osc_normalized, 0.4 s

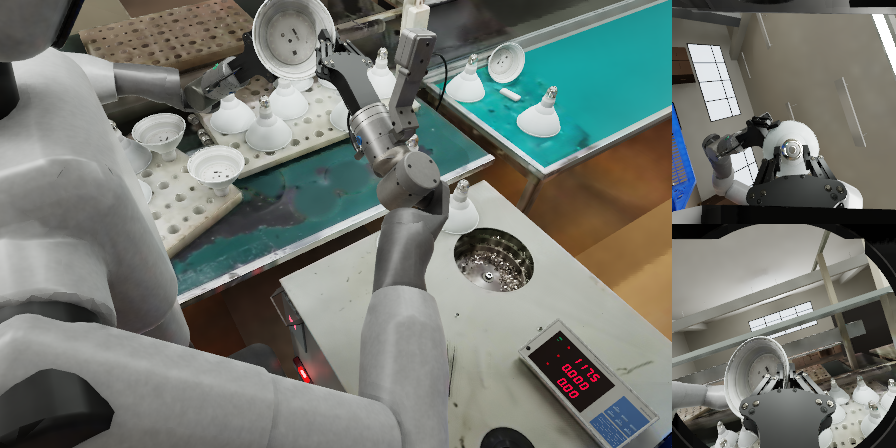R 413 151 500, 4 92 40, 96 7 -27, 8. L 375 231 464, 42 -69 59, -26 54 80, 32. Camera 114 -396 811, 32 56 -77, 87 -50 0

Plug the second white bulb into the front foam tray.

[0.005, 0.000, 0.000, 0.000, 0.000, 0.000, 1.00, -0.069, 0.109, -0.091, -0.011, -0.005, -0.004, -0.66]
